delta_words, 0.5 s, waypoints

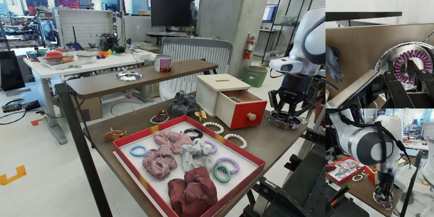R 435 321 576, -1 100 0, 62 0 -78, 27. Camera 336, 2 46 89, 100 -4 0

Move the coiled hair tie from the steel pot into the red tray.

R up 2 near 1 tipaway 0 close 27
